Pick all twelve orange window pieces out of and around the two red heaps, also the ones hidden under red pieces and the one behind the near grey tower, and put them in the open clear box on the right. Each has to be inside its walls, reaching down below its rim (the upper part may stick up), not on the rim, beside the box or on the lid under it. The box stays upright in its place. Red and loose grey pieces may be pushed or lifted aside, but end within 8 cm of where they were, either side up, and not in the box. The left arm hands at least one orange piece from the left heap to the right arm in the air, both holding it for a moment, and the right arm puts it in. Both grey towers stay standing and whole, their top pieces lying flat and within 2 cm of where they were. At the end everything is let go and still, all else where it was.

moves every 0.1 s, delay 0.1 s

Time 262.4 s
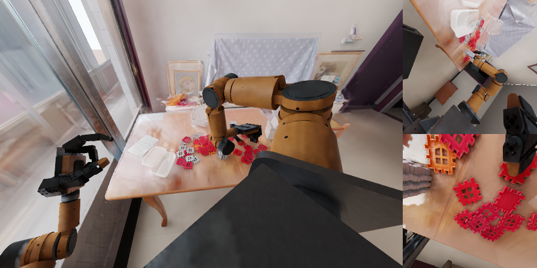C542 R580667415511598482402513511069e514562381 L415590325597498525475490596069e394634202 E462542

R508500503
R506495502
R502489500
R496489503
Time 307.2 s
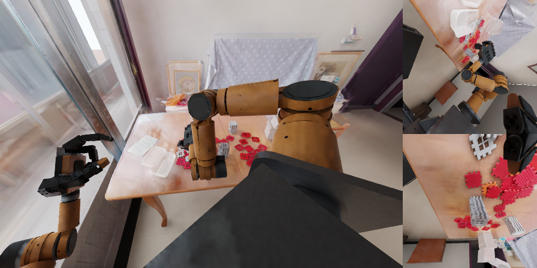C542 R497645398548586519460541418069e500559354 L415590325597498525475490596069e394634202 E462542

R495488502e502491507
R499487500
R500488500
R500494500
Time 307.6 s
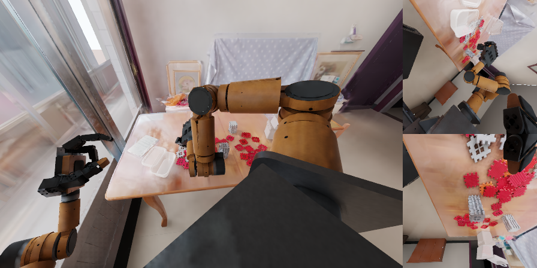C542 R495640398548586519460541418069e501556356 L415590325597498525475490596069e394634202 E462542

hold
hold
hold
R500504500500500501500e500502500
R502512498499500504500e500508499
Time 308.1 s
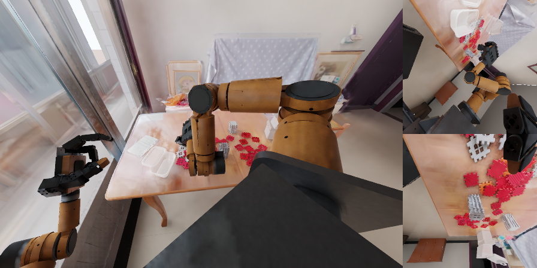C542 R495640398547586519459540418069e501556356 L415590325597498525475490596069e394634202 E462542

R504521496498499508500e499514498
R506528495498498510500e499520497
R507532494498498511500e500525496
R508533492498499511500e501526495
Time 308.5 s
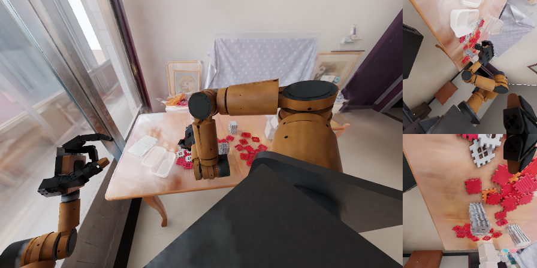C542 R497652396532593518455531416069e501563355 L415590325597498525475490596069e394634202 E462542

R509530491497499511500e501525494
R509526492497498510500e502521495
R508519494498499508500e502517496
R505511496499500504500e501511497
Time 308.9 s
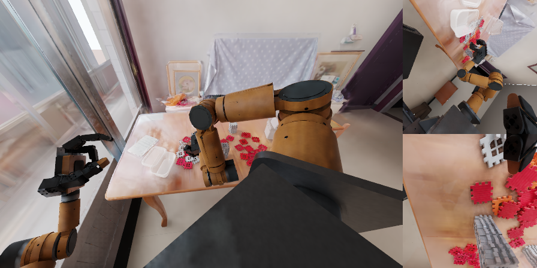C542 R500662393516598514452520414069e501571353 L415590325597498525475490596069e394634202 E462542

R502504498e500504499
hold
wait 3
R498505502500502498500
R496509503499504495500
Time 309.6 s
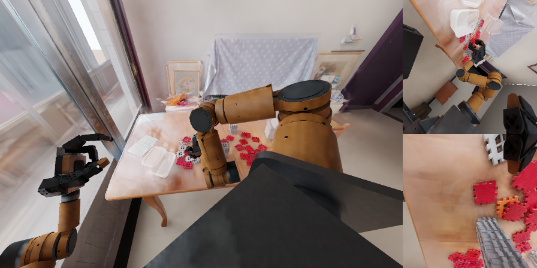C542 R500664393518597514452521415069e501573353 L415590325597498525475490596069e394634202 E462542

R497507502499502497500
R498505501e503508507
R500504501e503509508
R501503501
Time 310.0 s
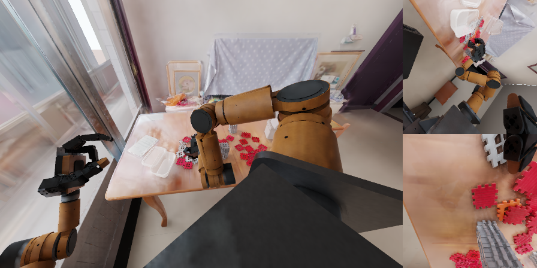C542 R499667394520597513451522416069e502575354 L415590325597498525475490596069e394634202 E462542

R500502500500500500495
R500502500500500500495
hold
hold
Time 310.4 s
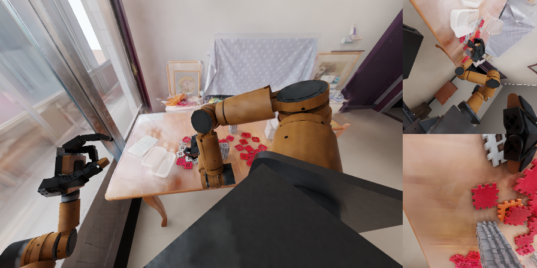C542 R499667394520597513451522416063e502576355 L415590325597498525475490596069e394634202 E462542

R500501500500500500494
R500501500500500500494e502504504
Re502503504
hold
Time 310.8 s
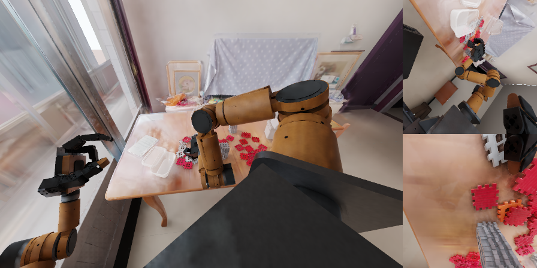C542 R499667394520597513451521416056e503577355 L415590325597498525475490596069e394634202 E462542

hold
hold
R500498500
R500496500
R500493500
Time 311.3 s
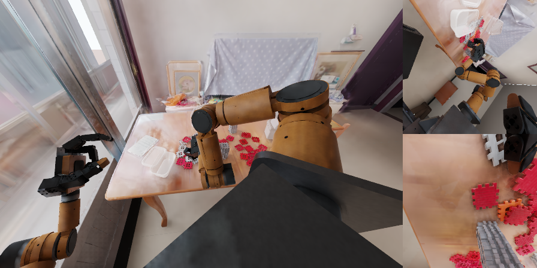C542 R499667394520597513451522416056e503576356 L415590325597498525475490596069e394634202 E462542

R500490500
R495493500
R491498500498500499500
R489500498497500498500
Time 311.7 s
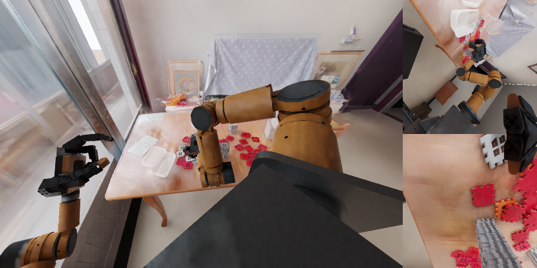C542 R498664394522597511451521415056e502573356 L415590325597498525475490596069e394634202 E462542

R486500498497500498500
R487500499497499498500
R488499499497499498500
R487499499496500498500e502496509
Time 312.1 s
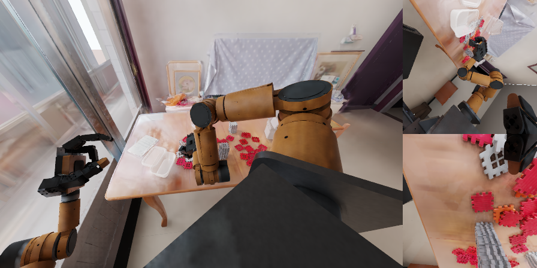C542 R493664393525596507453519414056e502570357 L415590325597498525475490596069e394634202 E462542

R485500499496500498500e502497510
R491500499
R490499499498500499500
R487500498497500498500
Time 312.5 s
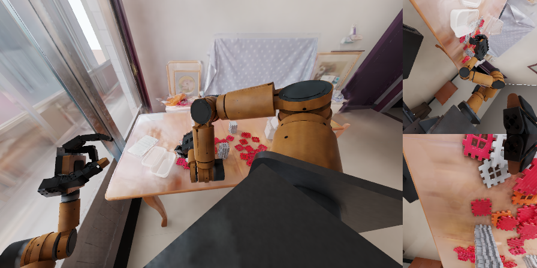C542 R488664392528596503453516413056e502568359 L415590325597498525475490596069e394634202 E462542

R488500499497500499500
R490500499497499499500e502499507
R490499499498499498500e502501508
R495502500
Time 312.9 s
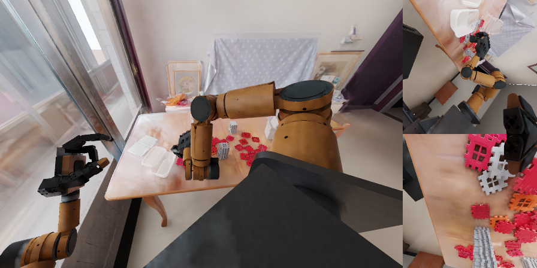C542 R483664392531595499455514412056e502567360 L415590325597498525475490596069e394634202 E462542

R499505500
R500503500500501500513
R500501500500500500513
R500500500500500501505
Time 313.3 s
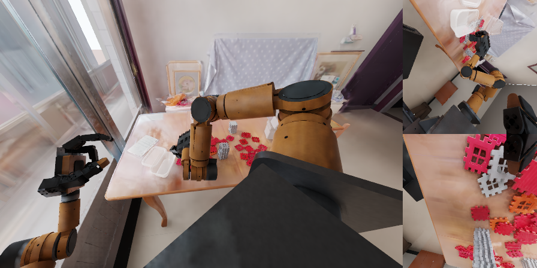C542 R483665392531595499454514412069e502568360 L415590325597498525475490596069e394634202 E462542

hold
hold
hold
R500496500
R500493500
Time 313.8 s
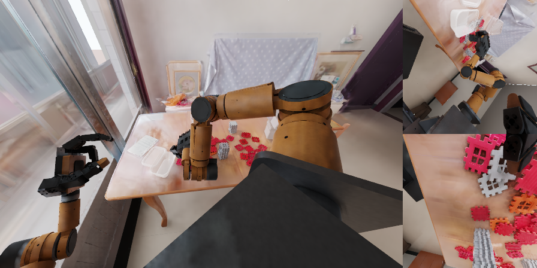C542 R483665392531595499454514412069e502567361 L415590325597498525475490596069e394634202 E462542

R496491502
R493489504
R493489505
R493489505e502494508
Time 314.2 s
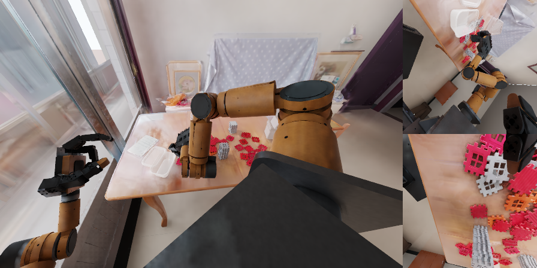C542 R481660393531595499454514412069e502564362 L415590325597498525475490596069e394634202 E462542

R492489505e502494508
R494491504
R496489502
R499487501
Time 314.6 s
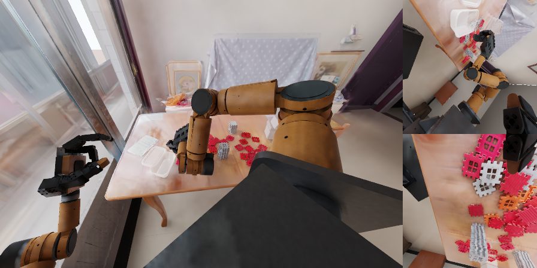C542 R478656394531595499454514412069e503561363 L415590325597498525475490596069e394634202 E462542

R500488500
R500494500
hold
hold
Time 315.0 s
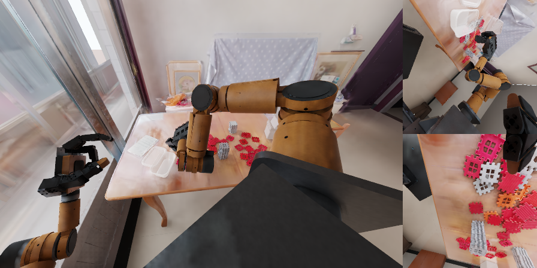C542 R478653394531595499454514412069e503558364 L415590325597498525475490596069e394634202 E462542

hold
R501501501500499500500e500500500
R504504503502497501500e500503500
R509508505505494503500e500508499
R514511505505491504500e501512499
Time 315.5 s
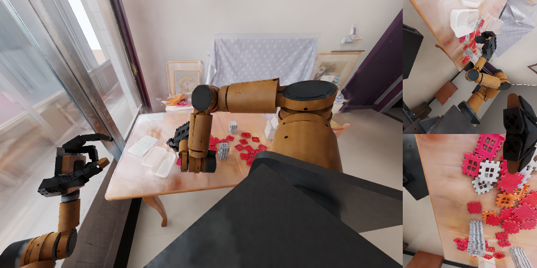C542 R480654396527596504458515411069e503560364 L415590325597498525475490596069e394634202 E462542

R518513505505489504500e501513499
R522514505504488504500e502516498
R524514503503487503500e502516499
R526512501501488503500e503516499
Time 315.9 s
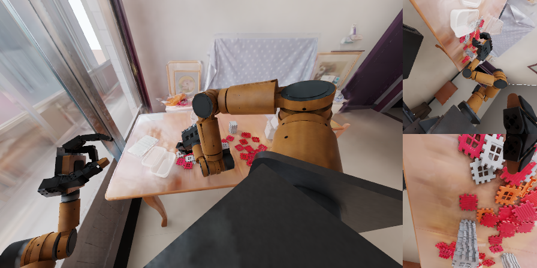C542 R488660397518597513473518405069e504566363 L415590325597498525475490596069e394634202 E462542

R526511499499489502500e503514500
R523509499499491501500e503513500
R518506499499494501500e502510500
R512503499499496500500e501505500
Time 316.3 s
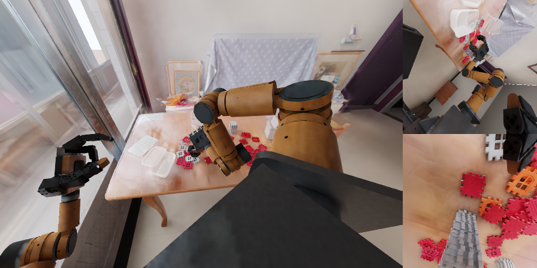C542 R497664397513598514485516402069e505571363 L415590325597498525475490596069e394634202 E462542

R505501500e500501500
hold
hold
hold
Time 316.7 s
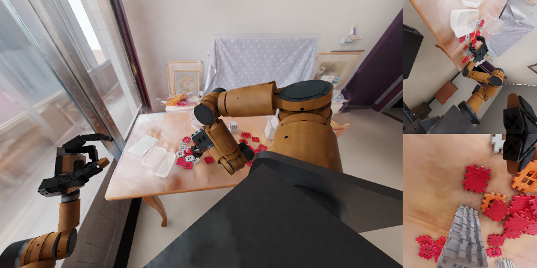C542 R498664397513598514487515402069e505572363 L415590325597498525475490596069e394634202 E462542

hold
R499502500
R499504500
R499504500
R499503501500501501500
R500503501
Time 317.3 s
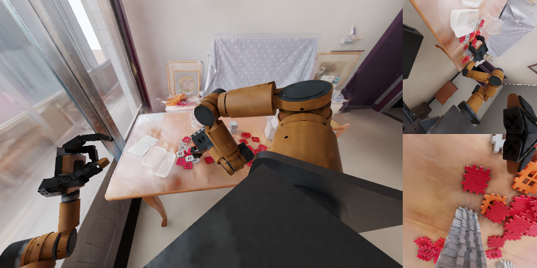C542 R498665397512598514486515402069e505573362 L415590325597498525475490596069e394634202 E462542

R500503500e498502492
R499502500e497501491
R498501500
R500502501
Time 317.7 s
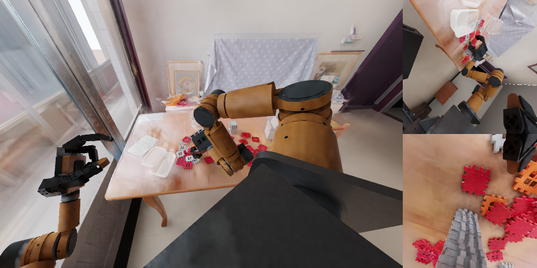C542 R498666397512598514486515402069e505573361 L415590325597498525475490596069e394634202 E462542

R500503500
R500503500
hold
R500501500
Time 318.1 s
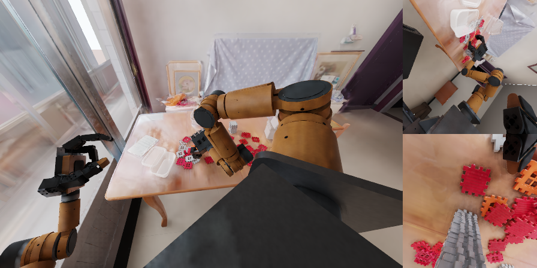C542 R498667397512598514486515402069e505574361 L415590325597498525475490596069e394634202 E462542

R500502500
R500502500501500500494
R500502500501500500494
hold
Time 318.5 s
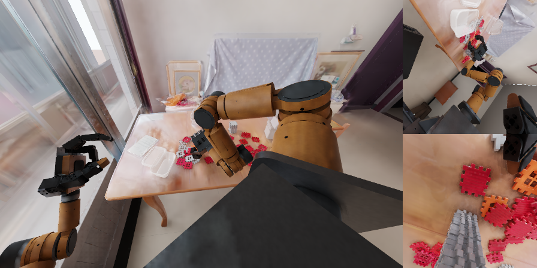C542 R498668397512598514486516402062e505575361 L415590325597498525475490596069e394634202 E462542

R500501500
R500501500500500500494
R500501500500500500494
hold
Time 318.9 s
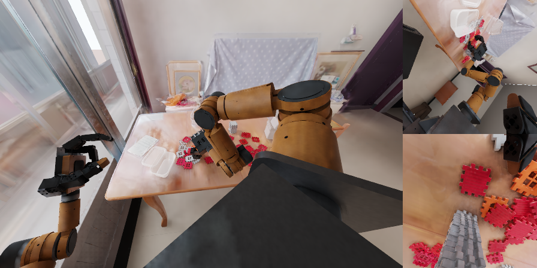C542 R498668397512598514486516402056e505575360 L415590325597498525475490596069e394634202 E462542

hold
hold
hold
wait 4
R500500500500500500495
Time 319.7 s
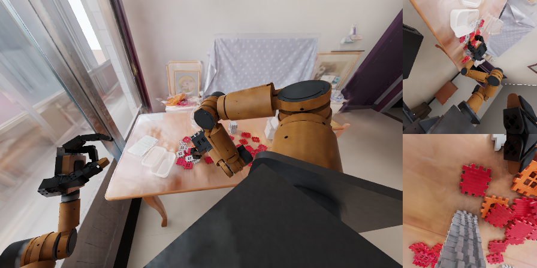C542 R498668397512598514486516402056e505575360 L415590325597498525475490596069e394634202 E462542

R500500500500500500495
hold
hold
hold
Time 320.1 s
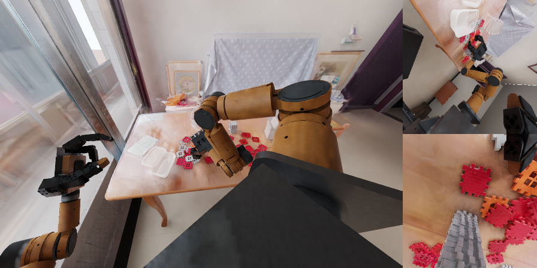C542 R498668397512598514486516402051e505575360 L415590325597498525475490596069e394634202 E462542

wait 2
R500499500
R500497500
R497494503
R493491506
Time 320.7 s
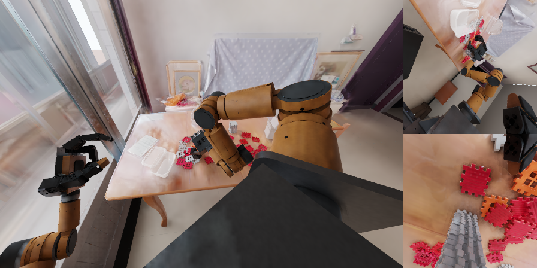C542 R497667398512598514486516402051e505573361 L415590325597498525475490596069e394634202 E462542

R492489507
R493489507
R493490507
R492490507
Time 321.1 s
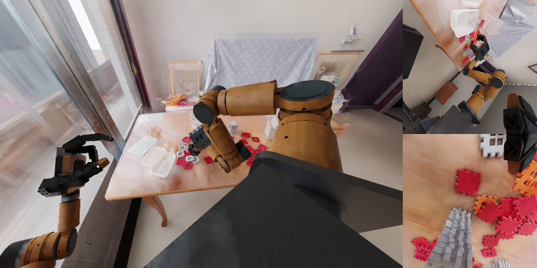C542 R494662400512598514486516402051e504568362 L415590325597498525475490596069e394634202 E462542

R494492505
R494491505
R493490506
R493490507
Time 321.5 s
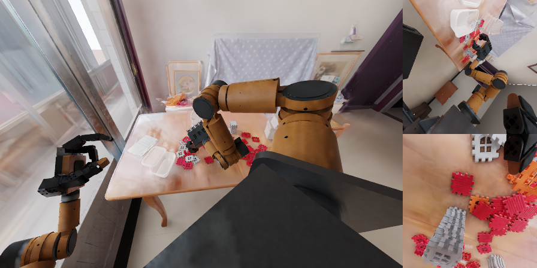C542 R491659403512598514486516402051e504563363 L415590325597498525475490596069e394634202 E462542

R493490507
R493489507
R493489507
R494492505
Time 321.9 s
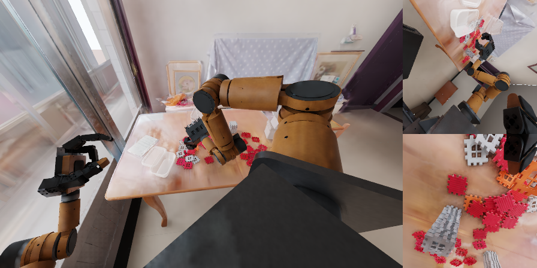C542 R488654406512598514486516402051e504557364 L415590325597498525475490596069e394634202 E462542

R497490502
R499487501
R500488500
R500494500
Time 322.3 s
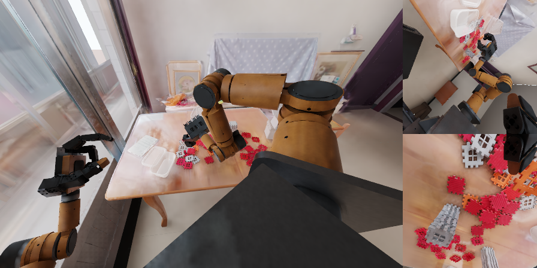C542 R488650406512598514486516402051e505553364 L415590325597498525475490596069e394634202 E462542

hold
hold
hold
R500506500
R500512500
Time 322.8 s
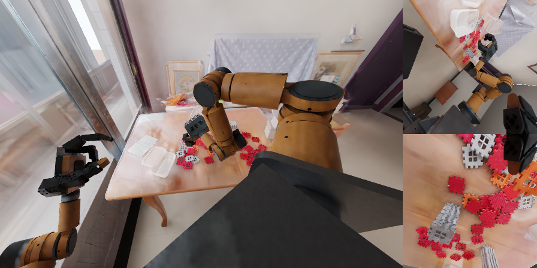C542 R487650406512598515486516402051e505553364 L415590325597498525475490596069e394634202 E462542

R500512500
R504510497
R507509493
R508510492
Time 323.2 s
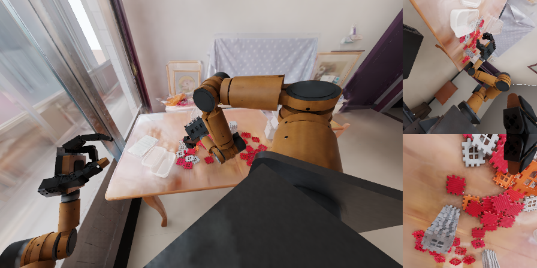C542 R489655405512598515486516402051e504558364 L415590325597498525475490596069e394634202 E462542

R508510492
R508510493
R508509493
R508509493
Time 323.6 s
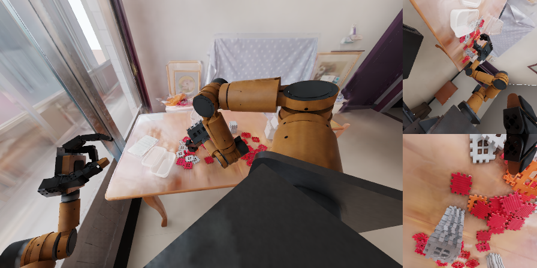C542 R492659402512598515486516402051e504564363 L415590325597498525475490596069e394634202 E462542

R508510493
R508510492
R508509492
R508509493
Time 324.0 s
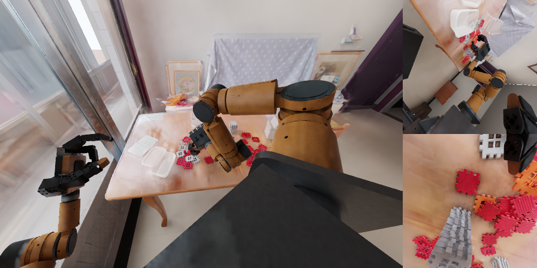C542 R496662399512598515486516402051e504569362 L415590325597498525475490596069e394634202 E462542

R508509493
R505510495
R501510498
R500506500499500500519
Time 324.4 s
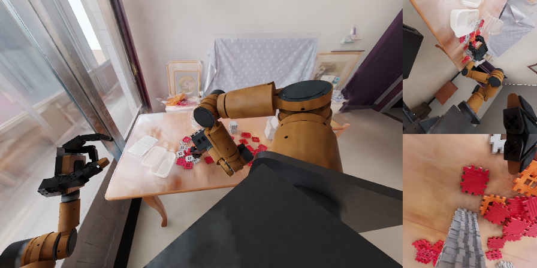C542 R497666397512598514486516402051e504573361 L415590325597498525475490596069e394634202 E462542

R500502500500500500519
R500500500500500500506
hold
hold
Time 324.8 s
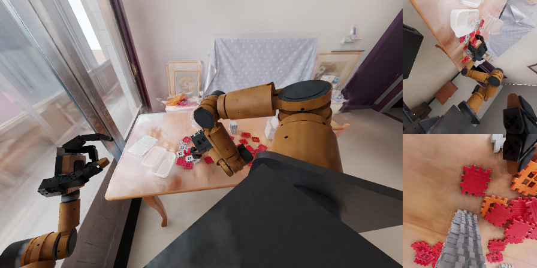C542 R497667397512598514486515402069e505574361 L415590325597498525475490596069e394634202 E462542

hold
R500496500
R500493500
R496491499
R491491498
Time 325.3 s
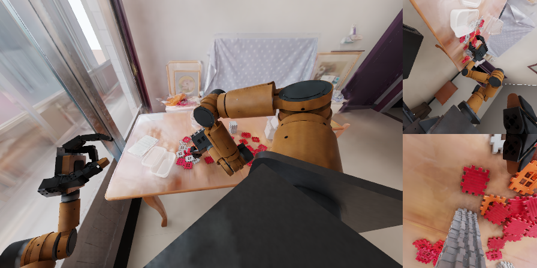C542 R497664397512598514486516402069e504571361 L415590325597498525475490596069e394634202 E462542

R489491498
R490490497
R490490497
R489491497
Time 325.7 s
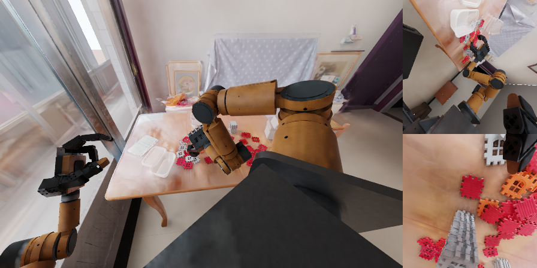C542 R493660396512598514486516402069e503566360 L415590325597498525475490596069e394634202 E462542

R490492498
R495490499
R499487499
R500488500
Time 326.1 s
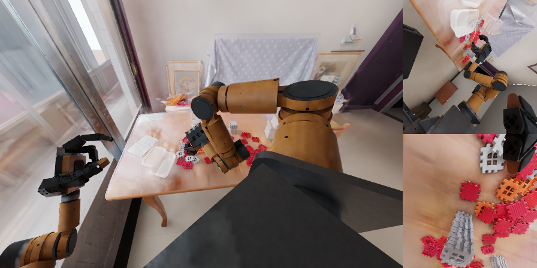C542 R490656395512598514486516402069e503562359 L415590325597498525475490596069e394634202 E462542

R500494500
hold
hold
hold
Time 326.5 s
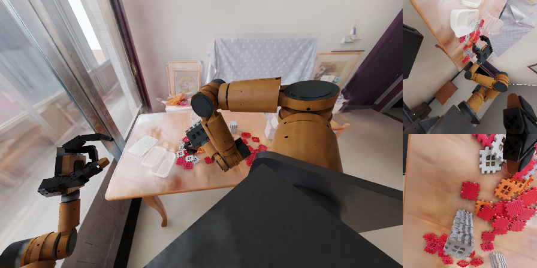C542 R490654395512598514486516402069e503562359 L415590325597498525475490596069e394634202 E462542

R508511501e500511497
R525530503499502499500e500529492
R528532502499502498500e501531491
R514516500e501515496
R503504499
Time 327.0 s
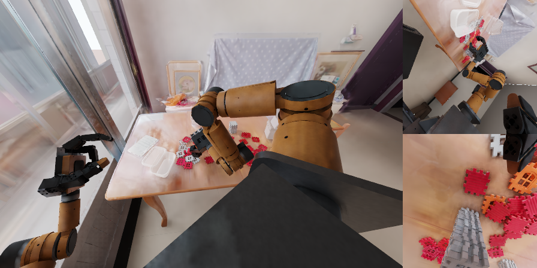C542 R499664396514598513484515402069e503569357 L415590325597498525475490596069e394634202 E462542

hold
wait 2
R500504500
R499508500502501501500
R499507500
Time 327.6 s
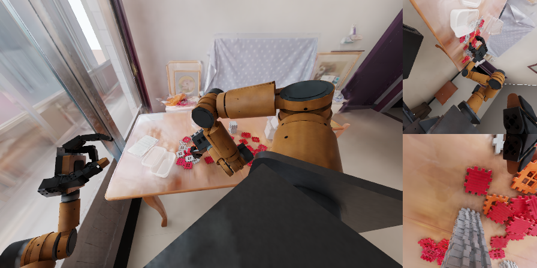C542 R498666396513598514484516403069e503571357 L415590325597498525475490596069e394634202 E462542

R499506499e503508507
R499504500e503505509
R501503501
R500502500500500500494
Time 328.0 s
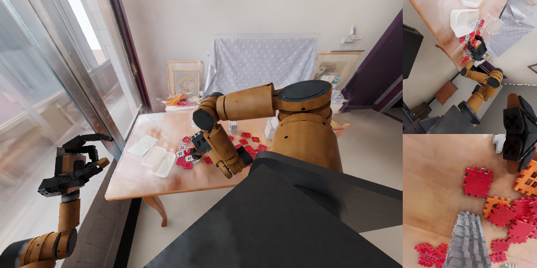C542 R498667396513598514483516403069e504574358 L415590325597498525475490596069e394634202 E462542

R500502500500500500494
hold
hold
R500501500500500500494
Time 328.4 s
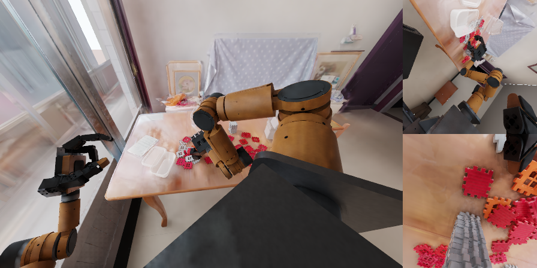C542 R498668396513598514483516403062e504575358 L415590325597498525475490596069e394634202 E462542

R500501500500500500494
hold
hold
hold
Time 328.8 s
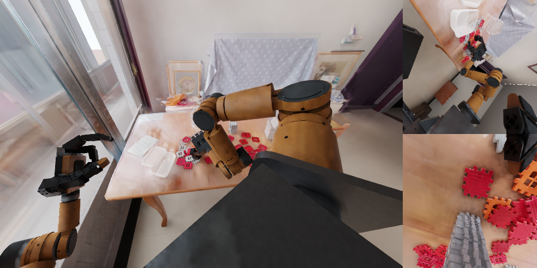C542 R498668396513598514483516403056e504575358 L415590325597498525475490596069e394634202 E462542

hold
R500498500
R500496500
R500492500
R500489500
